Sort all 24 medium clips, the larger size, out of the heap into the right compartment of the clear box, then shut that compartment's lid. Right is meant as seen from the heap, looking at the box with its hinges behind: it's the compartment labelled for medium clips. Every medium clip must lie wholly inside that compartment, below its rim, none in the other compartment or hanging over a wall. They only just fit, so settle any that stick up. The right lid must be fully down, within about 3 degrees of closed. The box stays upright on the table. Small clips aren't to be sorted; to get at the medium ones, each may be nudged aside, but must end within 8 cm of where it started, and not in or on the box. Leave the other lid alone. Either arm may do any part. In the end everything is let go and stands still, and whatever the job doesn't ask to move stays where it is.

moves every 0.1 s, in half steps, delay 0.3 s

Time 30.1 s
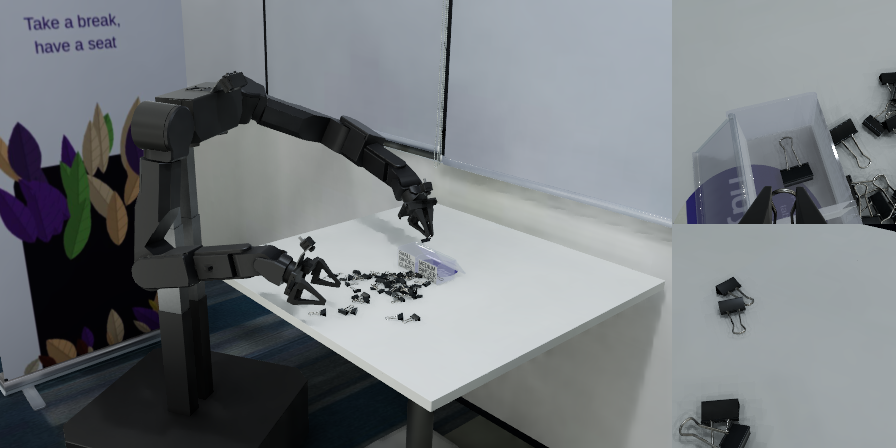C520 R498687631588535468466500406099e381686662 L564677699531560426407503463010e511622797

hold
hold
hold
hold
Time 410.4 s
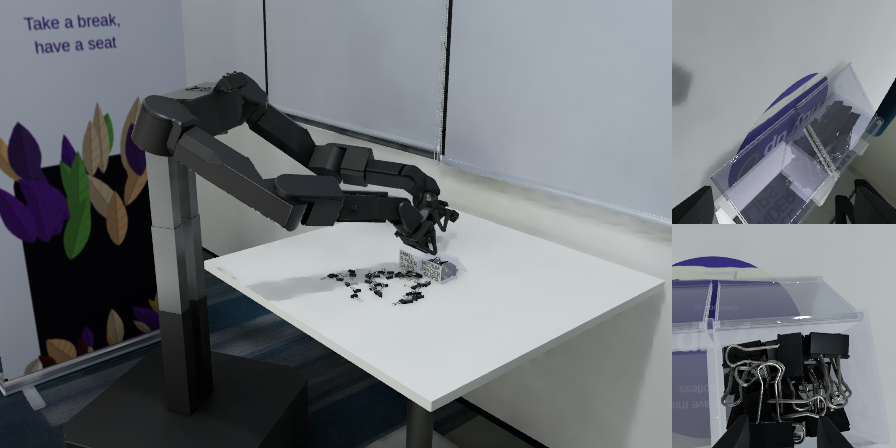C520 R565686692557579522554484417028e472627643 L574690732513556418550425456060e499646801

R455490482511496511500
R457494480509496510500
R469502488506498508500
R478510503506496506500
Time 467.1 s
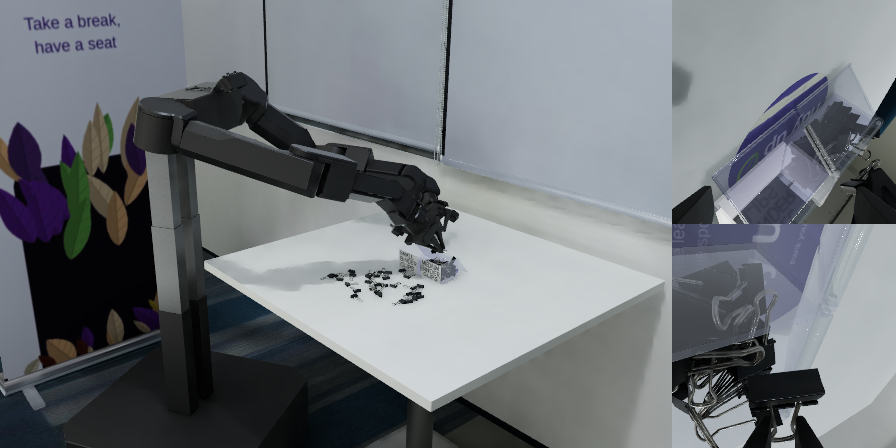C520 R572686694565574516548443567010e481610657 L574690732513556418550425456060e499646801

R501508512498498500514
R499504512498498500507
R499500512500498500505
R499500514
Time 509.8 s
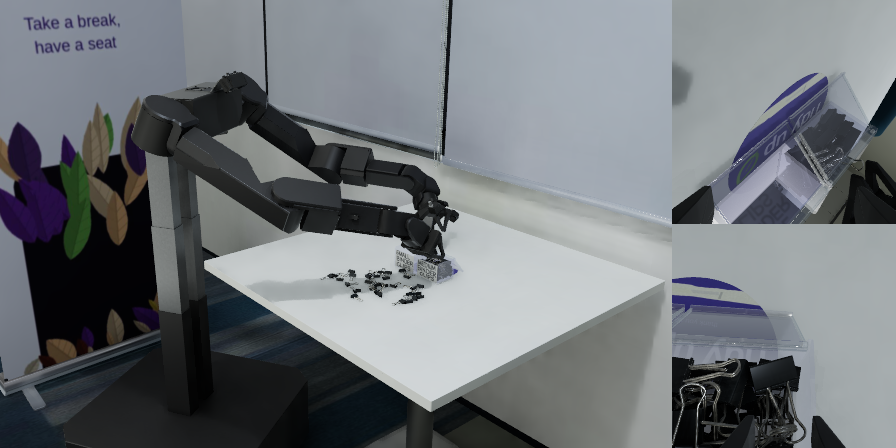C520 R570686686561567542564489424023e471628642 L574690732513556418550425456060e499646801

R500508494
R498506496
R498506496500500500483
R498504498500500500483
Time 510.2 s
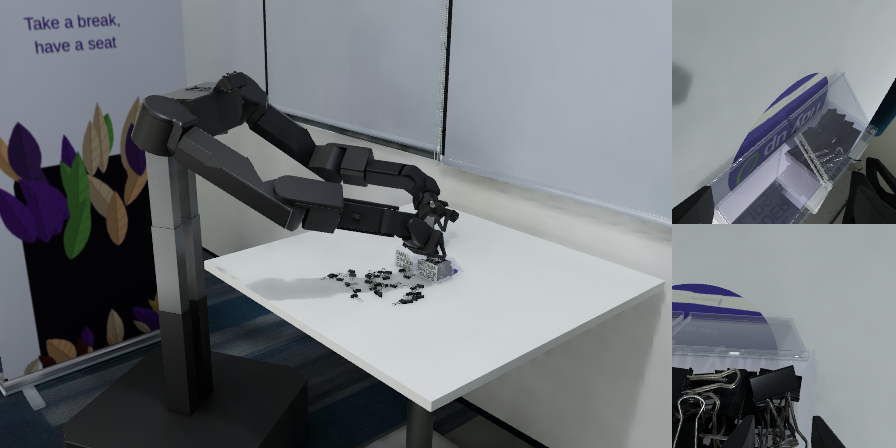C520 R571686687561567542564489424023e472628644 L574690732513556418550425456060e499646801

R498506496498500500494
R498506496
R498506498
R498504500
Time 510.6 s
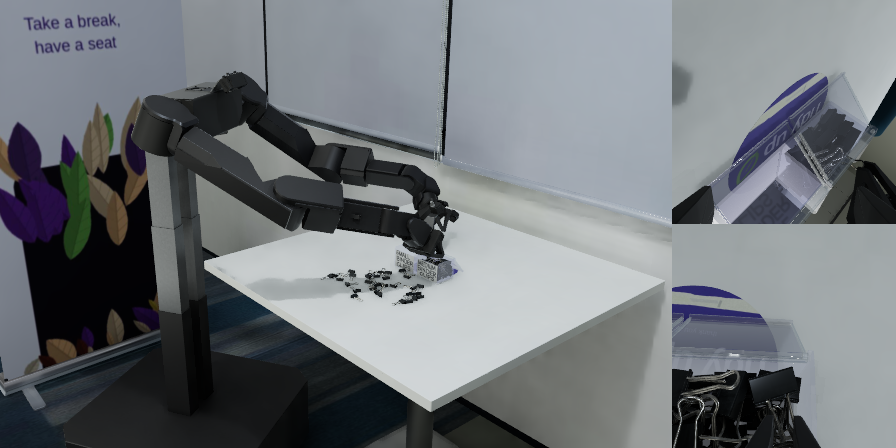C520 R571686687562566542564489424008e472628644 L574690732513556418550425456060e499646801

R498504498
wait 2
R498500502500500500509
R498500502500500502509
R498500500500500500506
R500500498
R496504498
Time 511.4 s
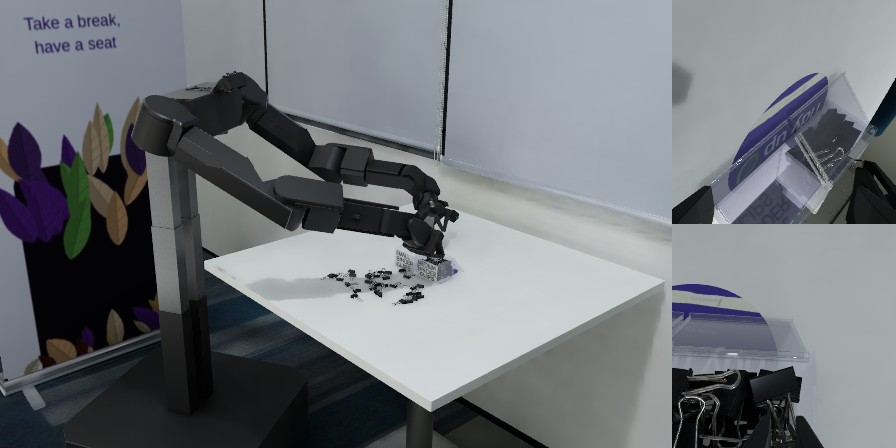C520 R570686687561567542564488424015e472628644 L574690732513556418550425456060e499646801

R496504494
R496506494
R496506496
R496506498
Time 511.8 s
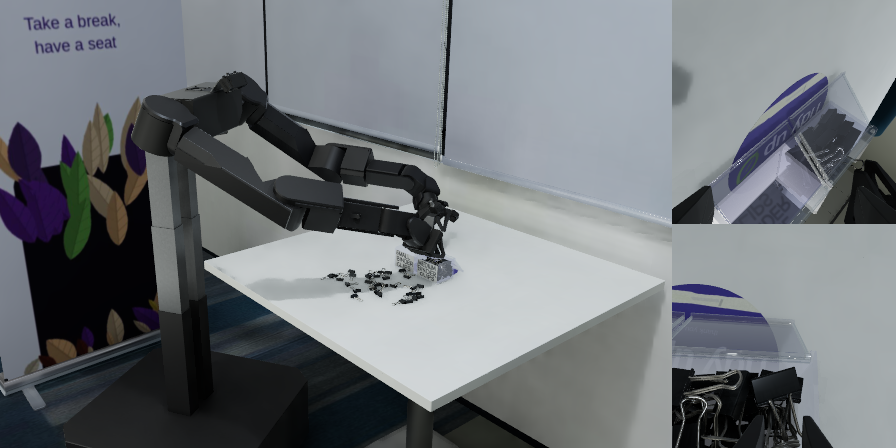C520 R571686687562567542564488424016e472628644 L574690732513556418550425456060e499646801

R496506498
R496506498
R498506496
hold
hold
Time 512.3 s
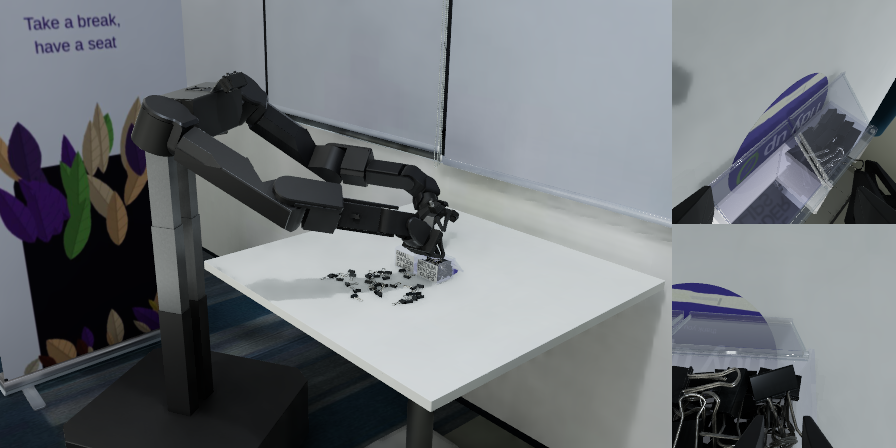C520 R570686687562567542564488424016e472628643 L574690732513556418550425456060e499646801

hold
R500504498
R500504498
R500508496
R498510494
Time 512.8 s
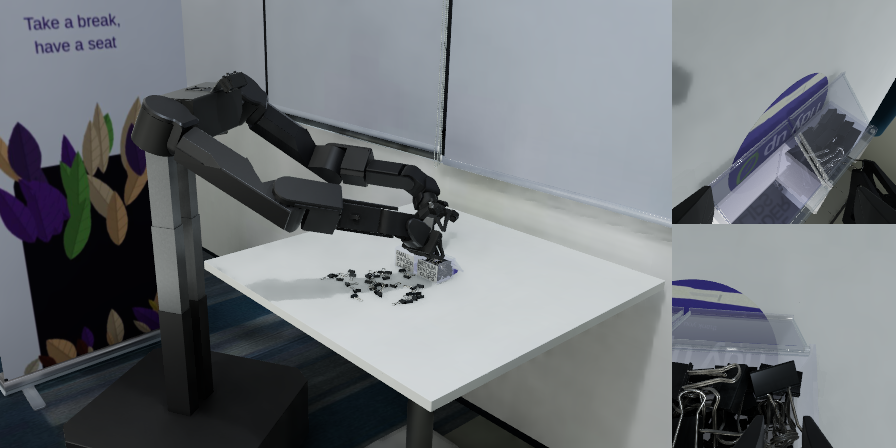C520 R570687687562567542564488424016e472628643 L574690732513556418550425456060e499646801

R498510496
R498506498
R500504498
hold
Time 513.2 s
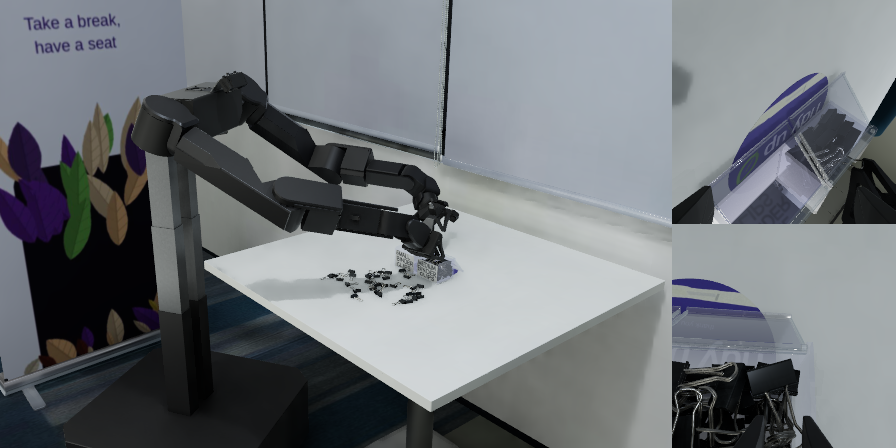C520 R570687686562566542564488424016e472629643 L574690732513556418550425456060e499646801

R500504498500500502491
R500502498500500502491
hold
hold
hold
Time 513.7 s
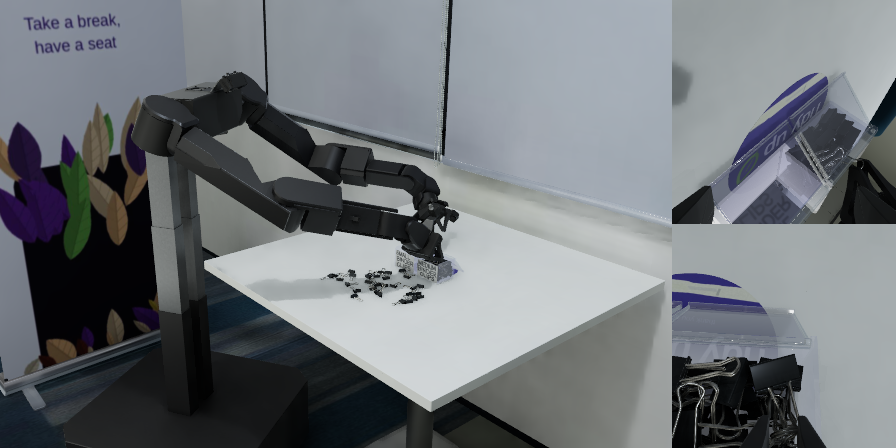C520 R570688686562567542564488424012e472629643 L574690732513556418550425456060e499646801

hold
hold
hold
hold
hold
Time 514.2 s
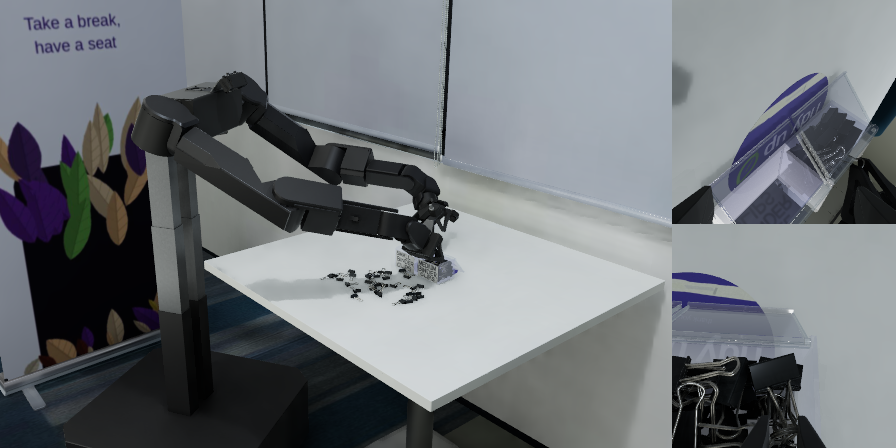C520 R570688685562567542564488424011e472629643 L574690732513556418550425456060e499646801

R500496500
R500492498
R500488500
R500484504
R500480504
R500474504
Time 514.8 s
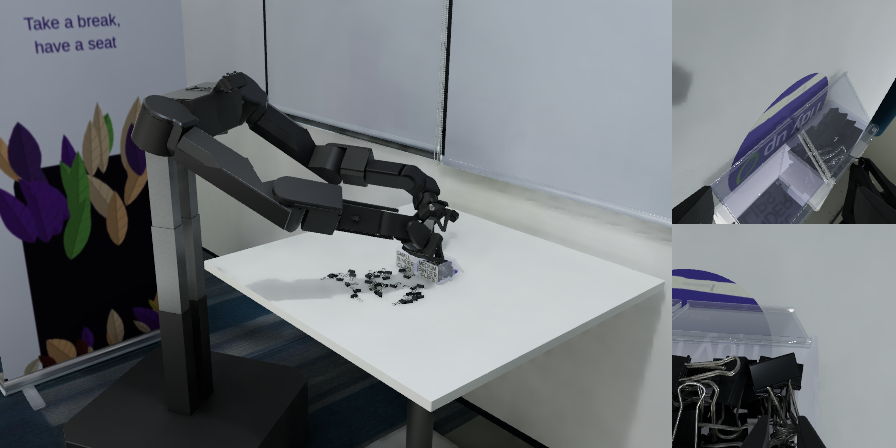C520 R570688685561568541564488424011e472628643 L574690732513556418550425456060e499646801

R500472504
R502470506504500496490
R503472512490500501490
R503474520474498505490
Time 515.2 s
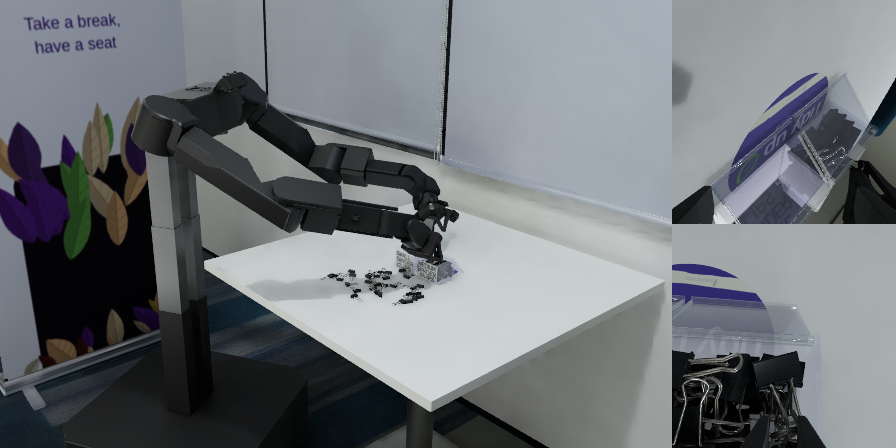C520 R569687685560569540564489424011e472628642 L574690732513556418550425456060e499646801

R508464532468494504490
R510460542466494504490
R507470550470492504490
R503482546476492505490
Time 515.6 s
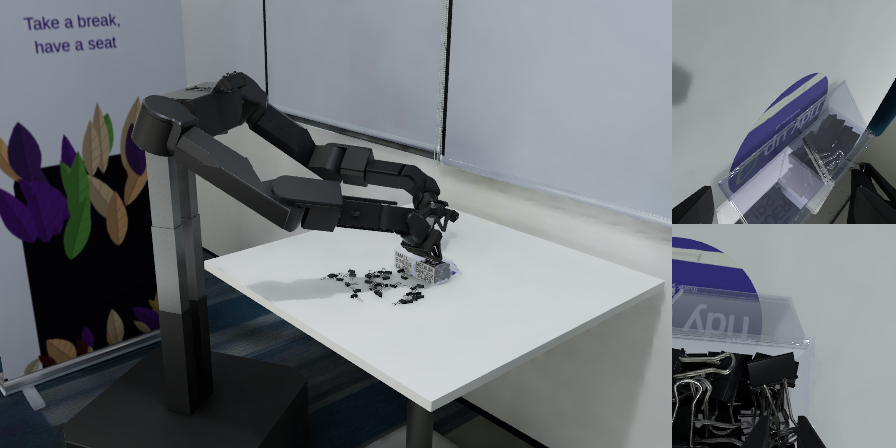C520 R569687682557577529562482424011e472627643 L574690732513556418550425456060e499646801

R502490532480496505490
R505492524480496503490
R505492522476496505490
R505490524478498505490
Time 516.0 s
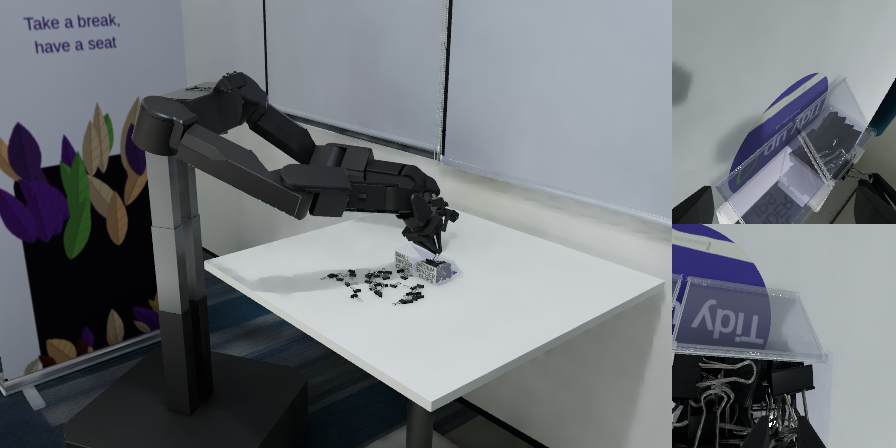C520 R569684688550586511566470431011e477621651 L574690732513556418550425456060e499646801

R507486524490496501490
R505488514
R504490502
R504490502
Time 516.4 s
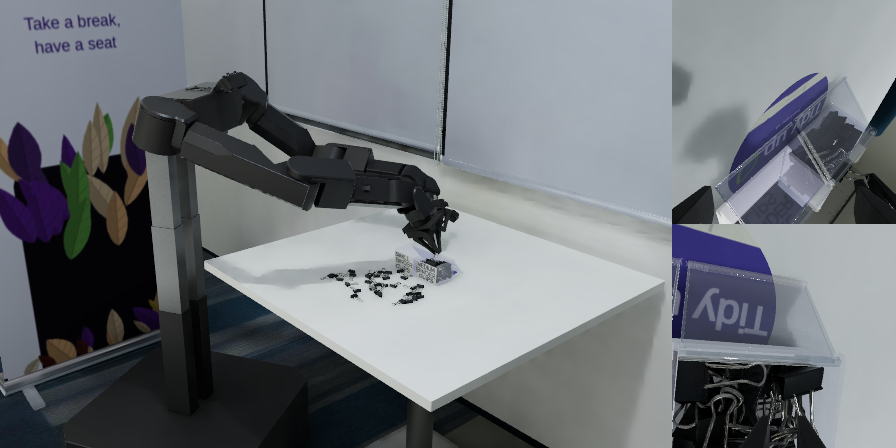C520 R569685691546589500568464436011e479619657 L574690732513556418550425456060e499646801

R504490502
R504490502
R504492502
R504492500
R502496502
hold
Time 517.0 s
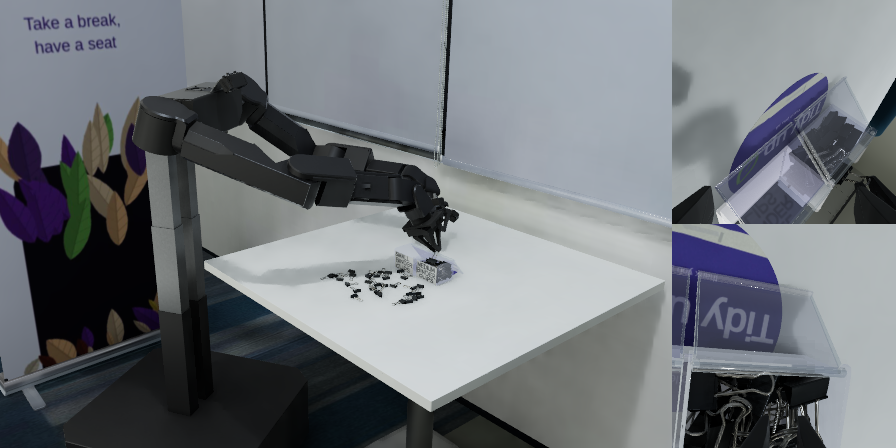C520 R569684691547588499568464436011e480618658 L574690732513556418550425456060e499646801

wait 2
R496500498
R494502494
R490504493
R490508493
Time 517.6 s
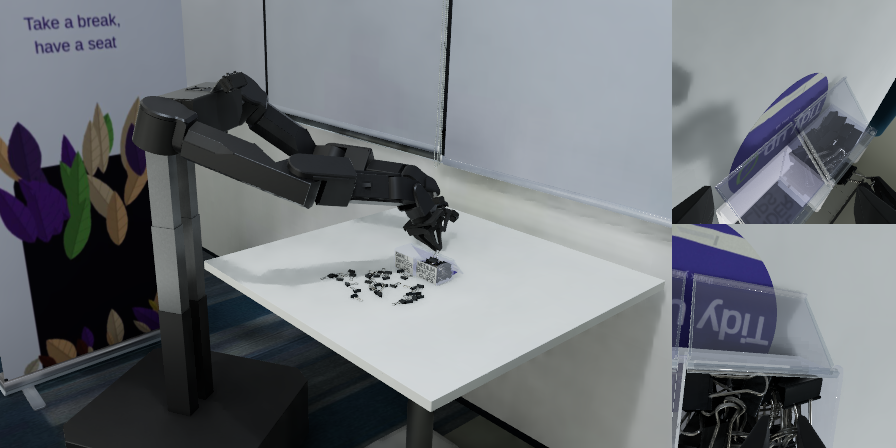C520 R569683691547588500568463437011e480618658 L574690732513556418550425456060e499646801

R492510498
R494514502
R494514502
R492516502
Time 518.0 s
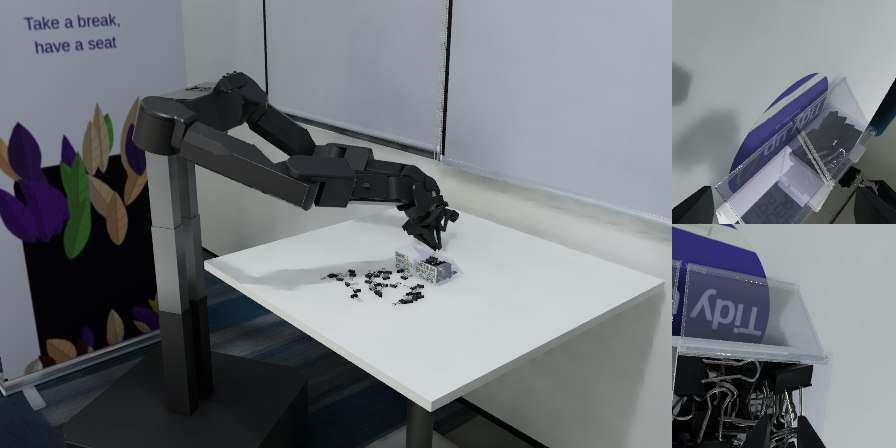C520 R569682689548588500568462437011e479618655 L574690732513556418550425456060e499646801

R492514502
R492514502
R494514502
R494514502
R496512500
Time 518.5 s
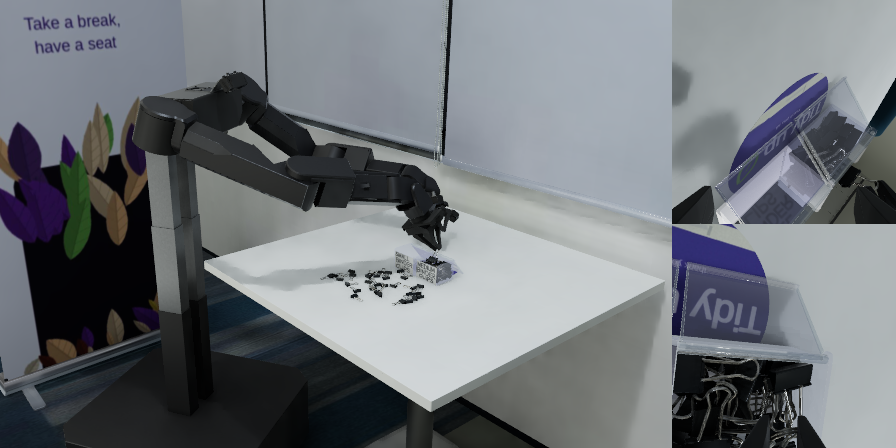C520 R568682689548588500568462437011e479618655 L574690732513556418550425456060e499646801

R498506500
hold
hold
R500504498
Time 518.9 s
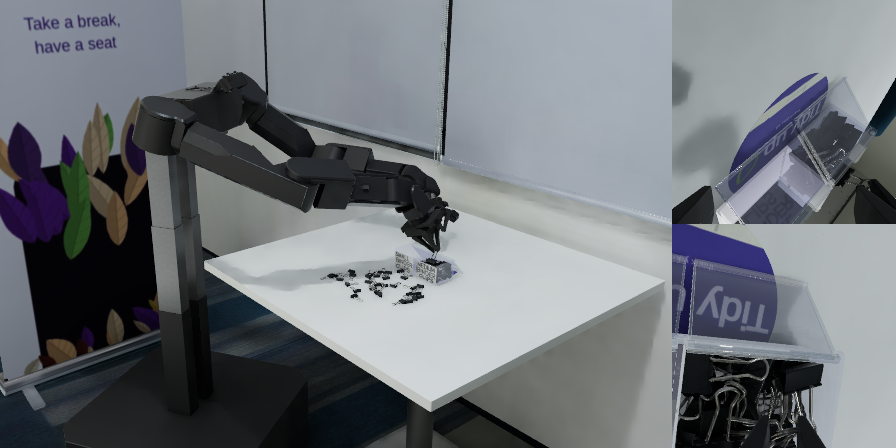C520 R568684690548588500568463437011e479619655 L574690732513556418550425456060e499646801

R500508498
R498510496
R498512496
R498506498
hold
R500500500498500500514
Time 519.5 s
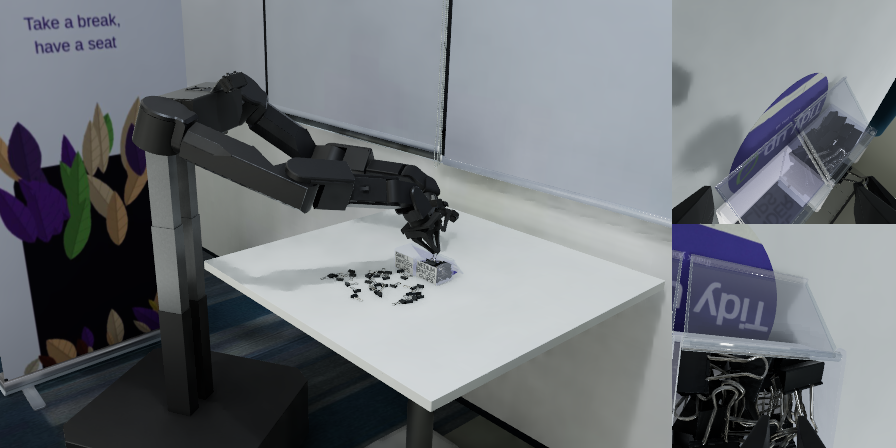C520 R568685689548588500568463437011e479620655 L574690732513556418550425456060e499646801

R500500500498500500512
R500500502500500500510
hold
hold
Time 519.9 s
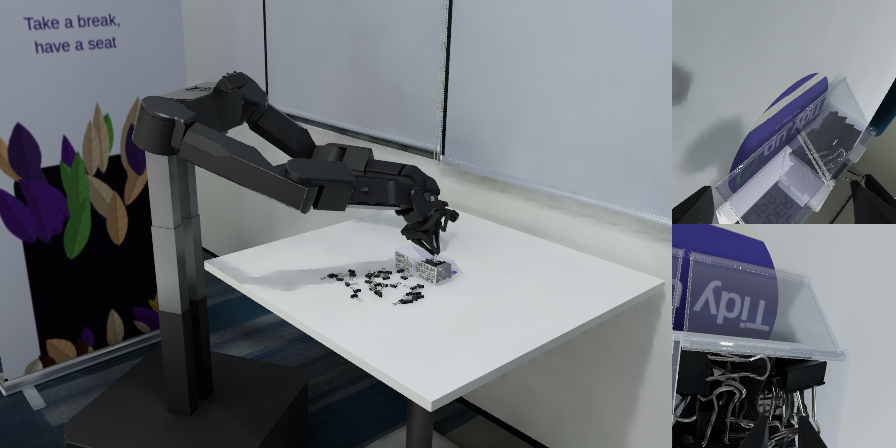C520 R568686689548588500568463437017e479620655 L574690732513556418550425456060e499646801

hold
hold
hold
R498486498502500500500
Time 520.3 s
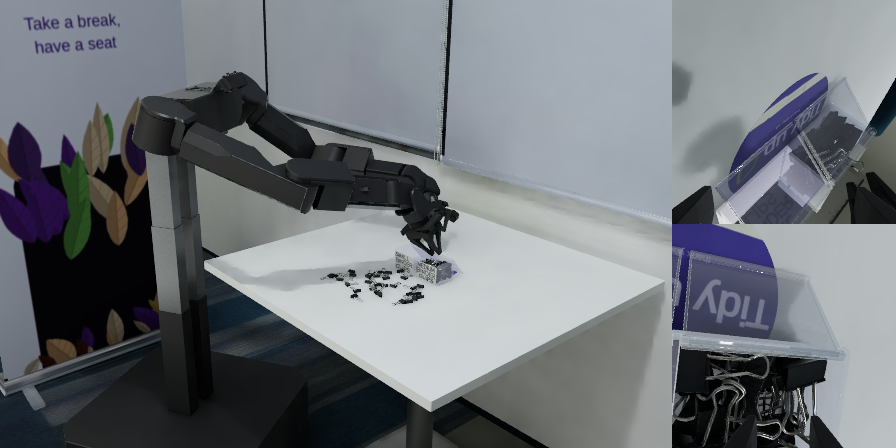C520 R568686689548588499568463437022e478620654 L574690732513556418550425456060e499646801

R498472496506500498500
R500472492520498491500
R499478482531500486500
R494490472535502488500
R489502477535500488500
R491504486534500490500
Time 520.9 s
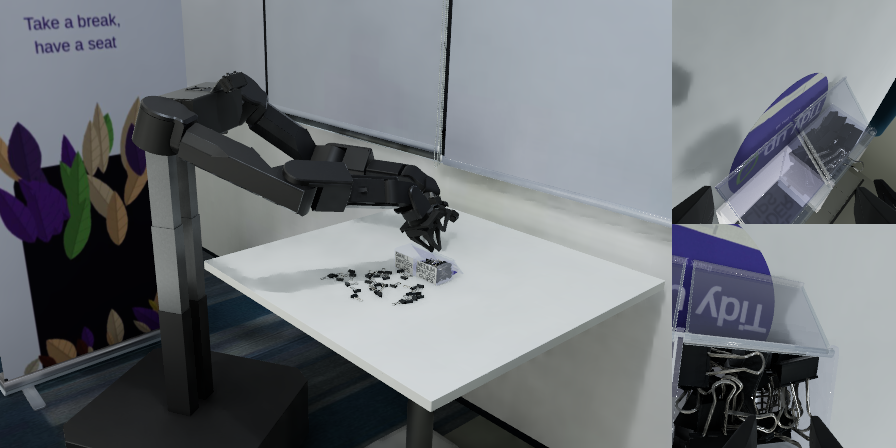C520 R568682688551586506567465434022e477621649 L574690732513556418550425456060e499646801

R494502492528498492500
R498500492522500493500
R497502488522502493500
R497506486522500493500
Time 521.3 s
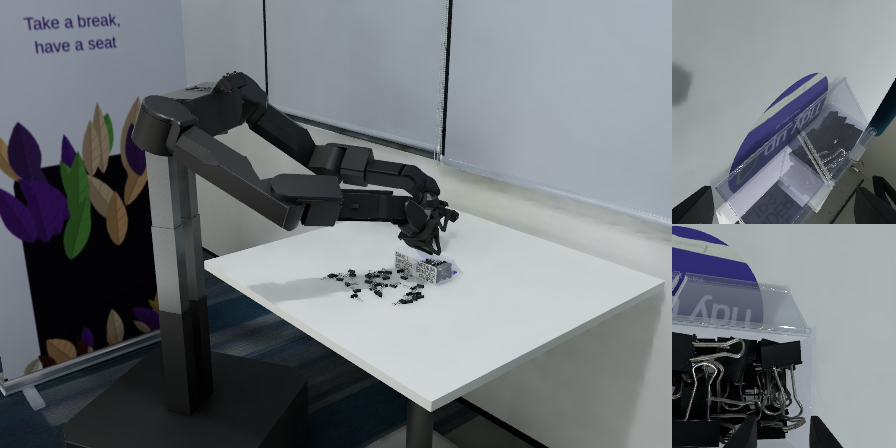C520 R566683683558577527564478427022e470626639 L574690732513556418550425456060e499646801

R495510482522500495500
R499506484516502497500
R501504484506504500500
R502498492
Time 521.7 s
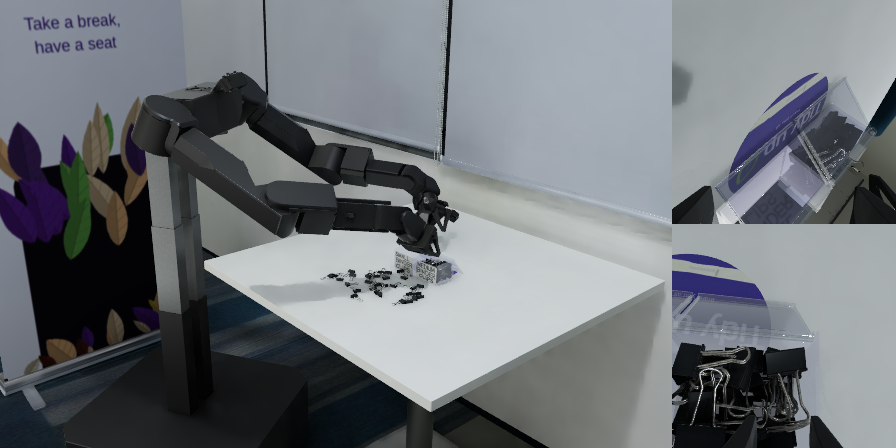C520 R566684683561569538564484425022e468629636 L574690732513556418550425456060e499646801

R500496496
R500496498
R500496498
hold
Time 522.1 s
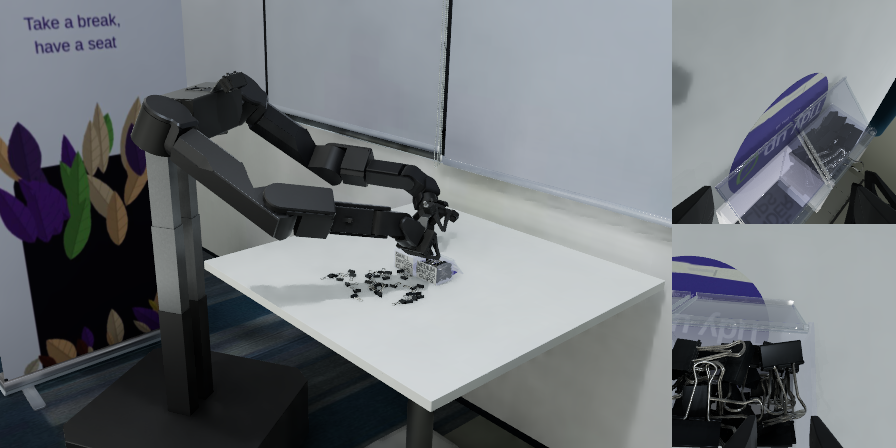C520 R566684681562567540563487424022e467630635 L574690732513556418550425456060e499646801

hold
hold
hold
hold
hold
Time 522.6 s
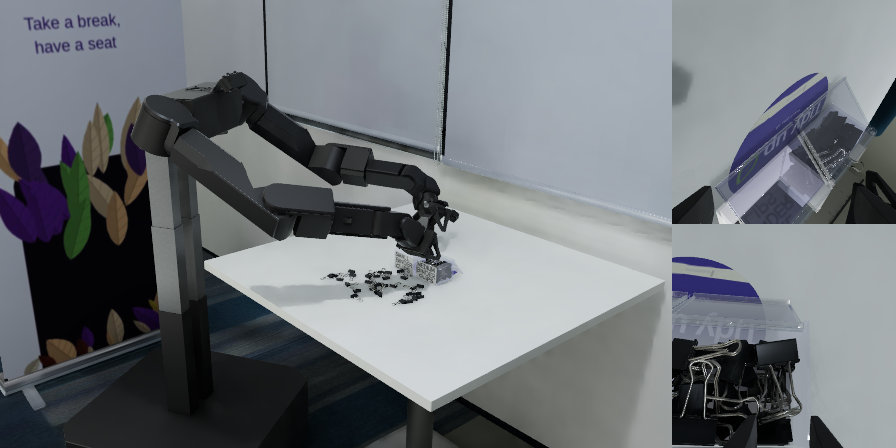C520 R566684681562567540563488424022e467630635 L574690732513556418550425456060e499646801

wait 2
R502504498504502492500
R504508498505504484500
R498514496502504492500
R494510500
R504498504
R508498504
R510502503
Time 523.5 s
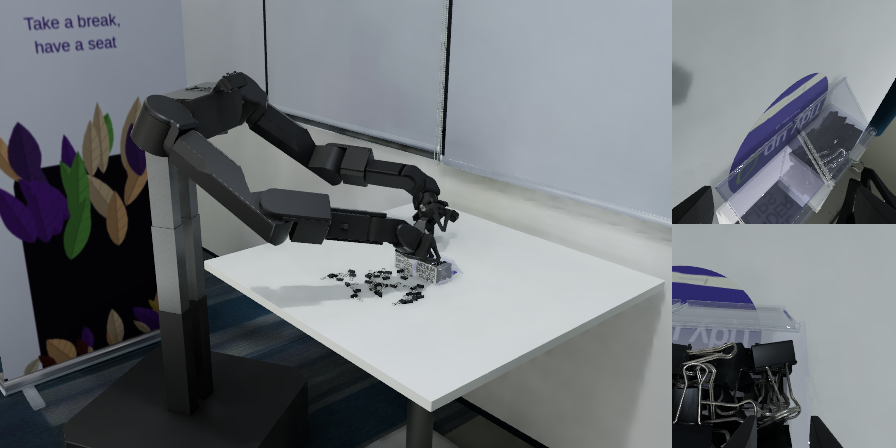C520 R566686680567562541560486421022e465633634 L574690732513556418550425456060e499646801

R512506503
R513506511
R511506513
R508502508
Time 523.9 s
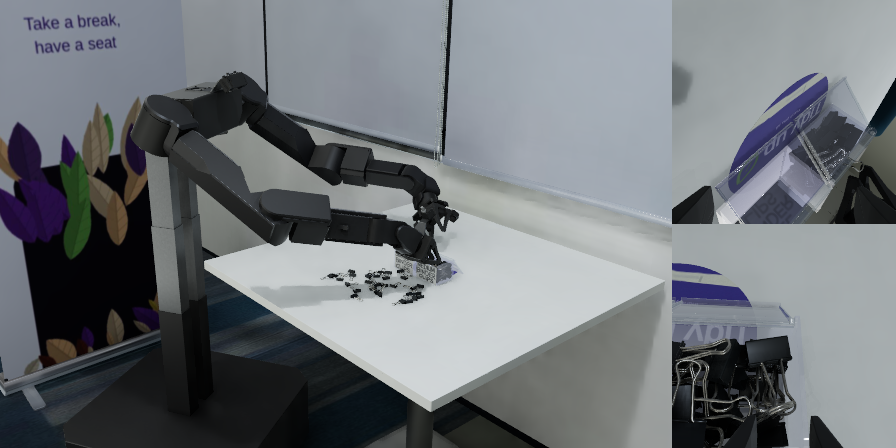C520 R567687680568561541559487421022e465633635 L574690732513556418550425456060e499646801

R506500504
R506500504
R506500502
R504500502
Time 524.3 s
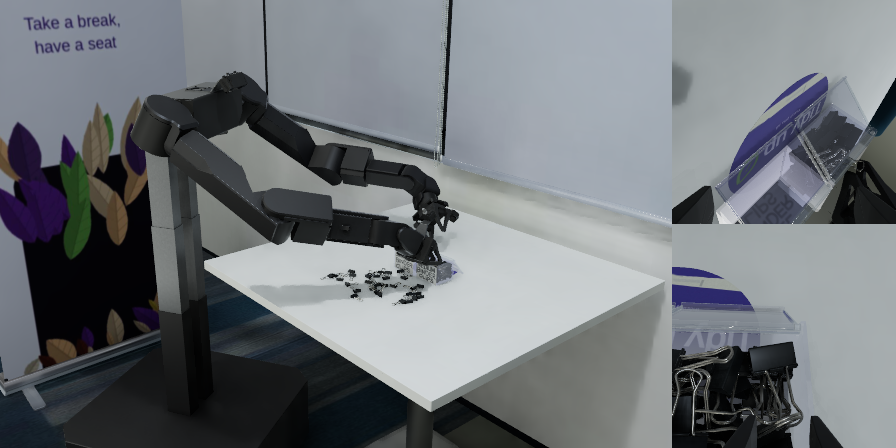C520 R567688681568561541559488421022e466633636 L574690732513556418550425456060e499646801

hold
hold
hold
R504496504498498498500
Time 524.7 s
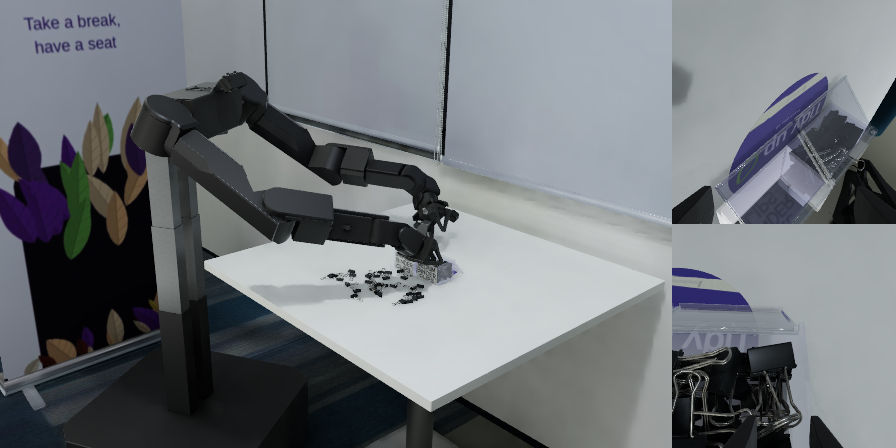C520 R568688681568561541560487421022e467633637 L574690732513556418550425456060e499646801

R506494506
R506496506
R506496504
R508496502
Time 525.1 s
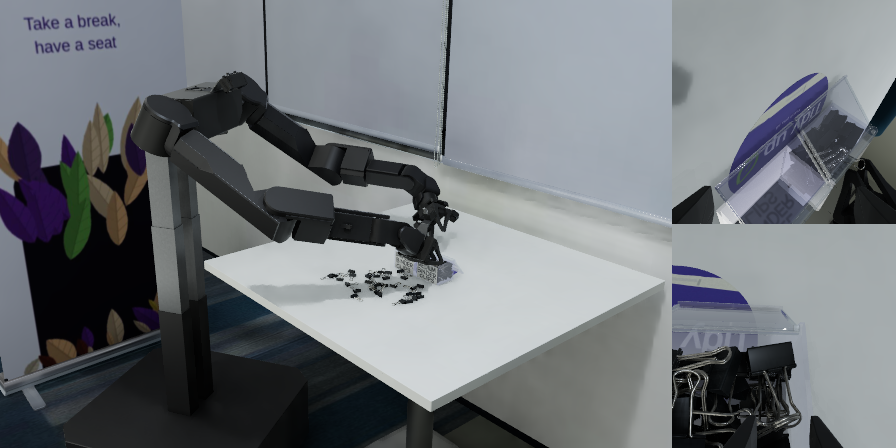C520 R568688681568562540560486421022e467633637 L574690732513556418550425456060e499646801

R508498502
R506498502
hold
hold
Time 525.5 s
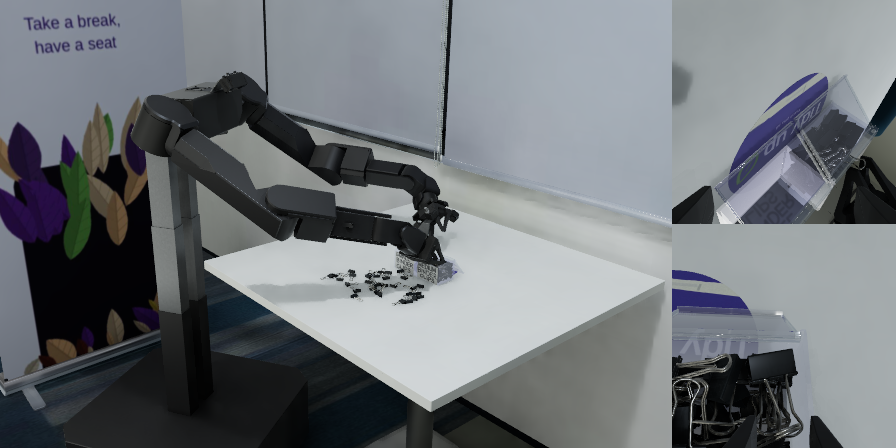C520 R569688682568562541560486422022e468632639 L574690732513556418550425456060e499646801

hold
hold
R500496500498500500485
R500496498498500500485
R500494502500500498494
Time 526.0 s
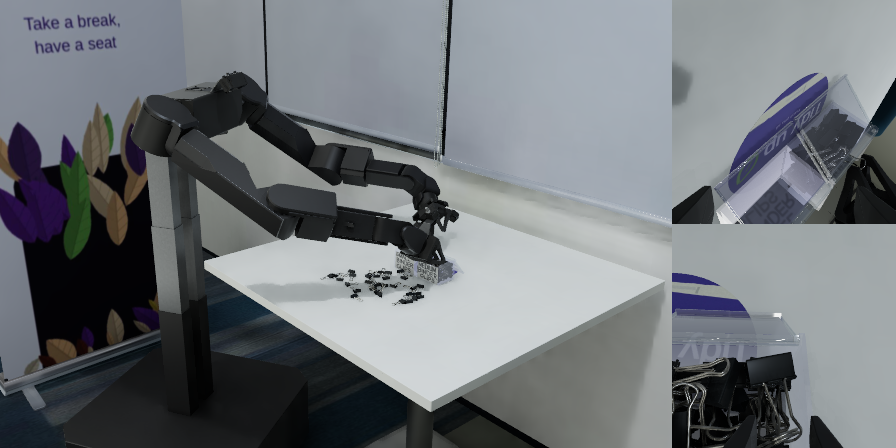C520 R570688682568561541560486422022e469632639 L574690732513556418550425456060e499646801

R500494500500500498495
R498496502500500500495
hold
hold
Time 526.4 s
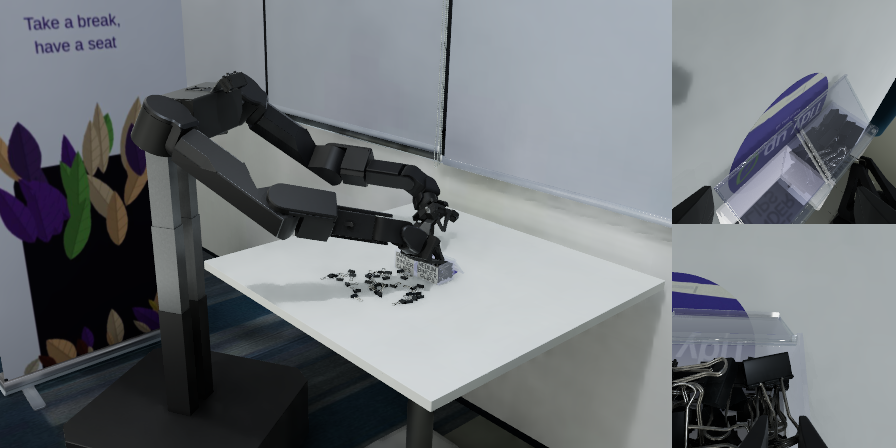C520 R570688683568562540560485422012e469632639 L574690732513556418550425456060e499646801

hold
hold
hold
R500502496
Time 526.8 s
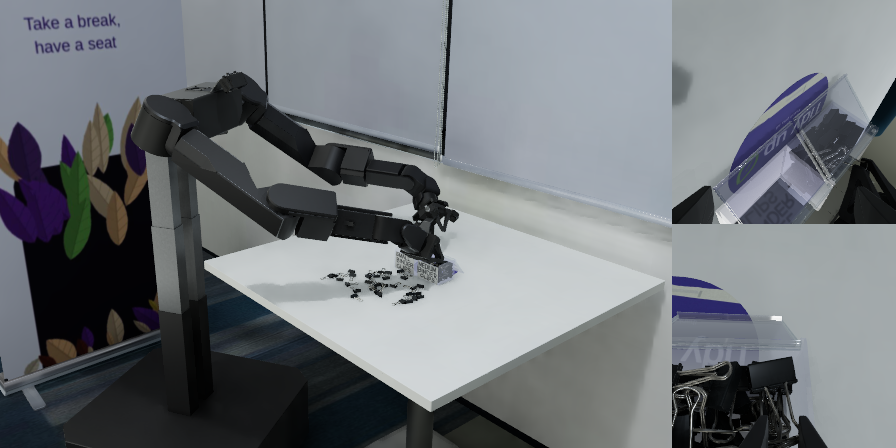C520 R570687683568562540560485422012e469632639 L574690732513556418550425456060e499646801

R500502496
R500502496
R500502496
R500502496
R500502496
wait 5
R500498500
R500496500
R500492498
R500492500
R502486506
R502482508
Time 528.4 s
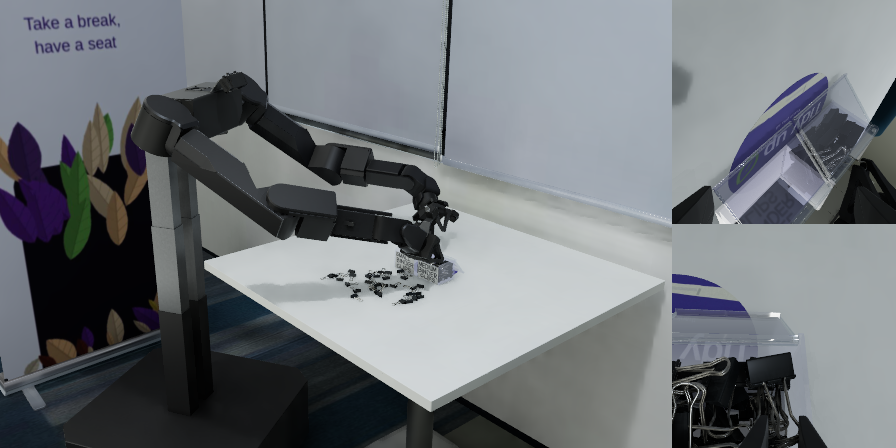C520 R569687682567562540560485422012e469632639 L574690732513556418550425456060e499646801

R505478510
R506476508
R506474508
R506474508
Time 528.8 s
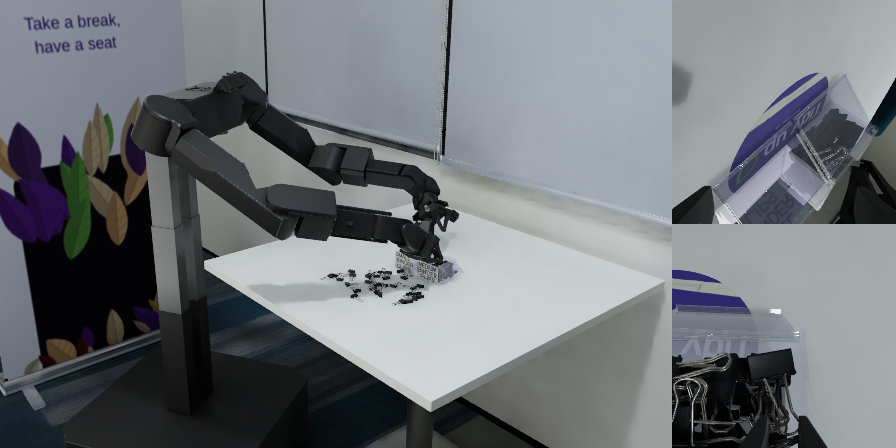C520 R569687683567563540561485422012e468631639 L574690732513556418550425456060e499646801

R505474512492498500490
R503478514480498505490
R505472524474496505490
R506474530472494508490
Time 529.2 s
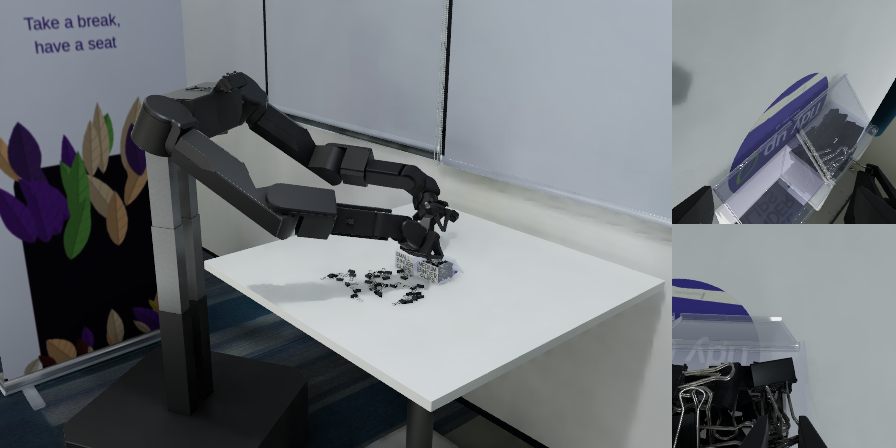C520 R569685683567564538560484422012e469631638 L574690732513556418550425456060e499646801

R504476542474492507490
R504478542472492508490
R500486536472492508490
R500492532472492508490
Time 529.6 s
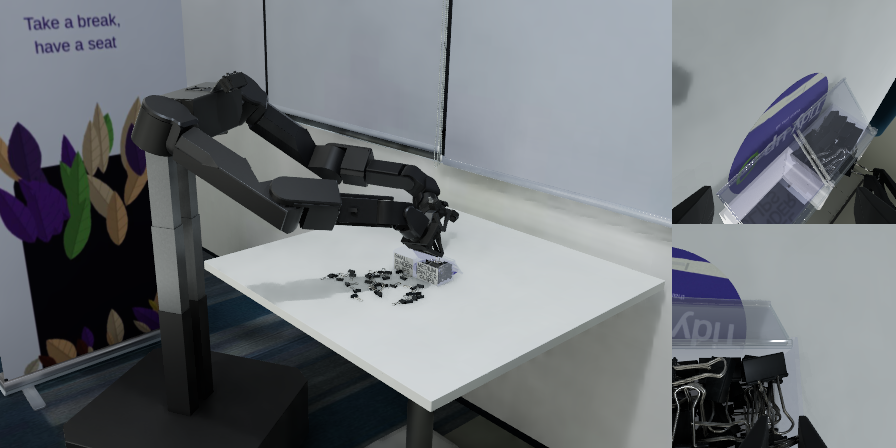C520 R569683682561575526561475425012e471627640 L574690732513556418550425456060e499646801

R499500526472494510490
R501500522475496511490
R503496518484496507490
R503494516482496505490
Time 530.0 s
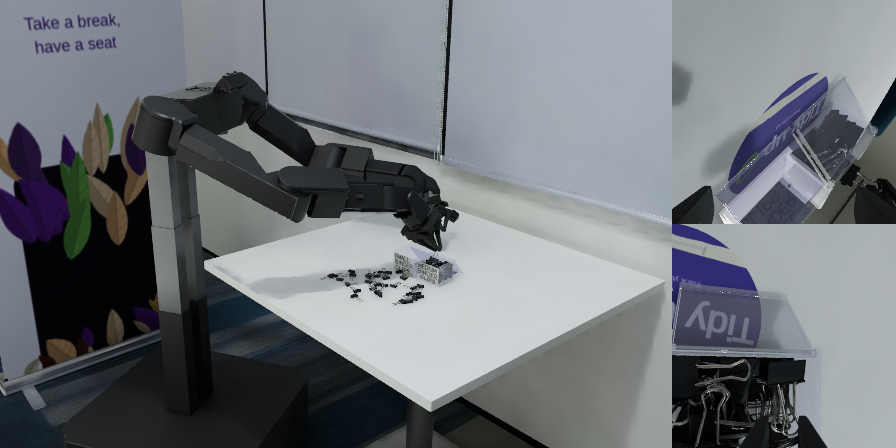C520 R568682687555583512566466434012e475622646 L574690732513556418550425456060e499646801

R499500512476496509490
R503498518484496507490
R507492520494498500490
R504494504
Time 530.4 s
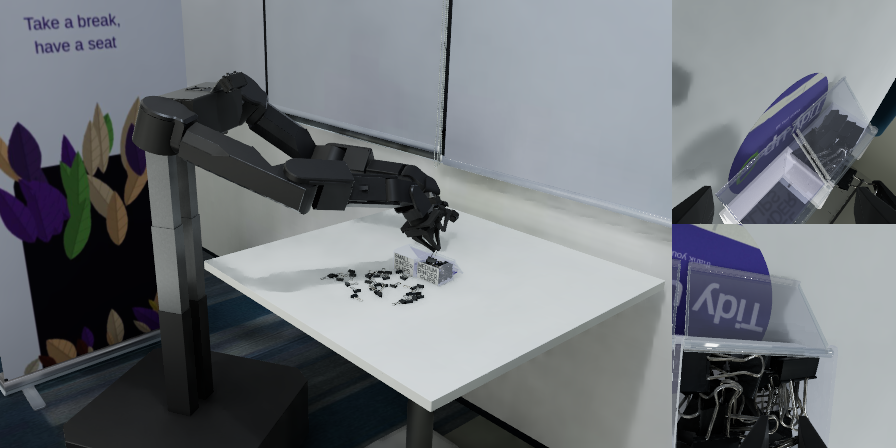C520 R567684688547588499571461441012e478619653 L574690732513556418550425456060e499646801

R502496500
R502496500
R502496500
R502496502
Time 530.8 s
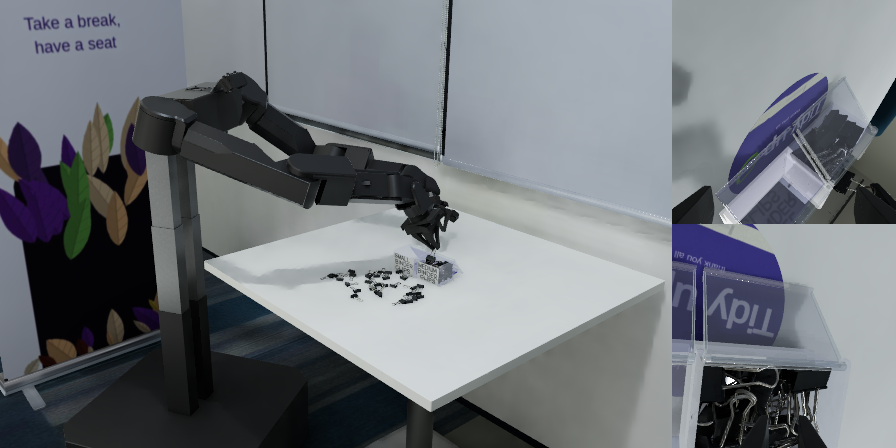C520 R568683691547588498572461443012e480617657 L574690732513556418550425456060e499646801

R502496502
R502496502
hold
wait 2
R500504498496498498490
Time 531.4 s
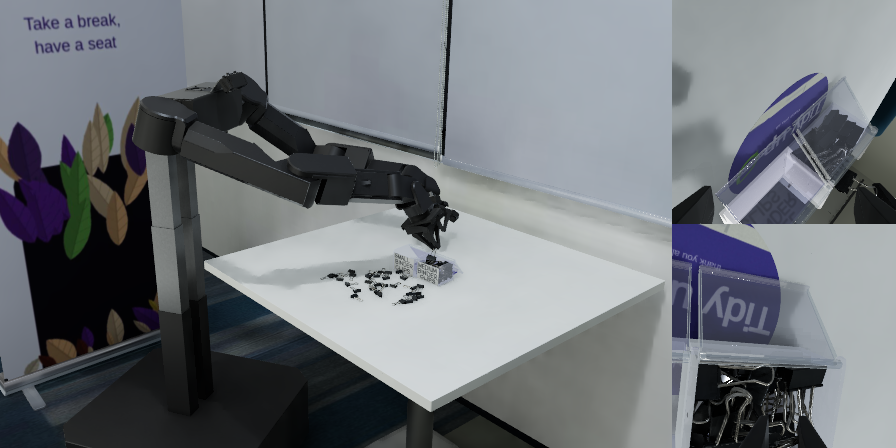C520 R568682691547588498572460443012e480617657 L574690732513556418550425456060e499646801

R500508496494498496490
R496512500494496496490
R492516506494494496490
R492512506
R494508502
R494510500
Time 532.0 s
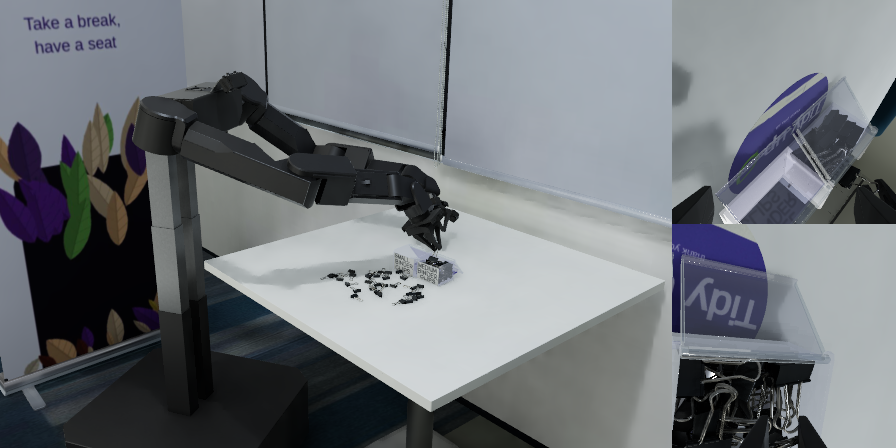C520 R569683690550586493571455446012e480617657 L574690732513556418550425456060e499646801

R494510500
R494510500
R494510502
R494508502
R494508504
R496506502
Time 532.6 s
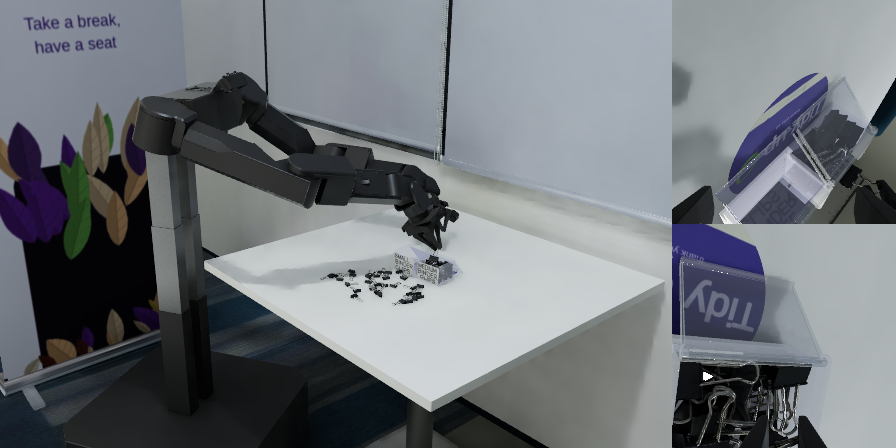C520 R569683690551586493571453447012e480617657 L574690732513556418550425456060e499646801

hold
hold
hold
R498502500492494502490
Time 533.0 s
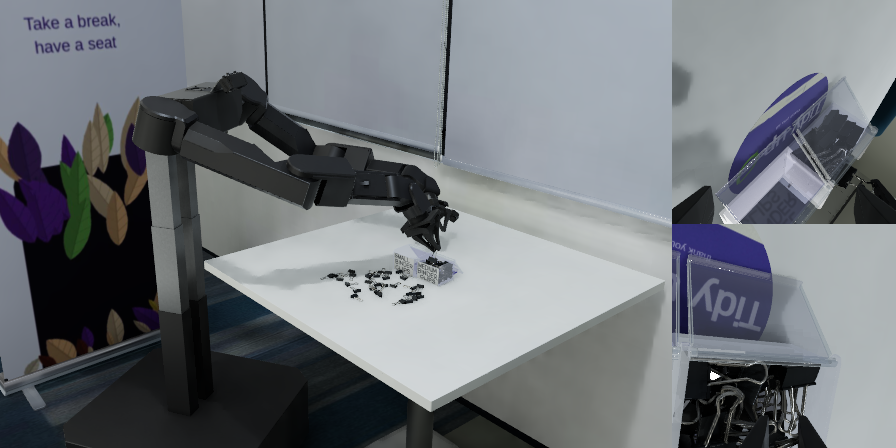C520 R568684690550586493572454448012e480618657 L574690732513556418550425456060e499646801

R496504500482486503490
R500500498478484501490
R500498500478484503490
R506490502486490501490
R508488502494498498490
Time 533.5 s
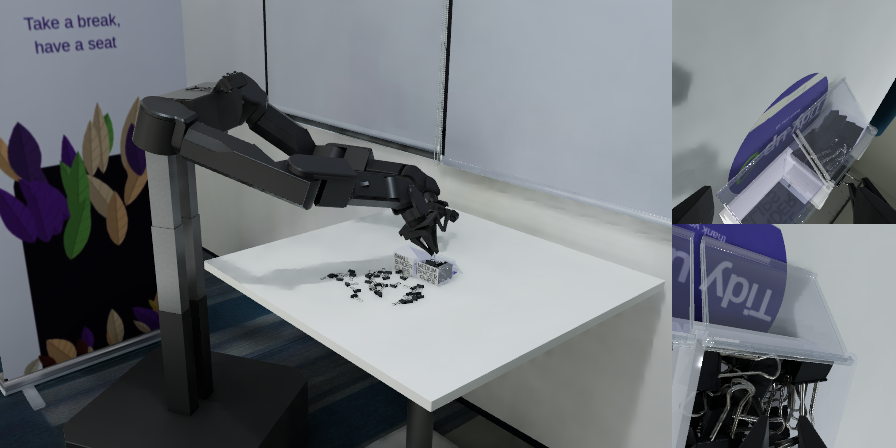C520 R566686689549587490576452455012e480618657 L574690732513556418550425456060e499646801

R508488500
R508488502
R508488502
R508488502
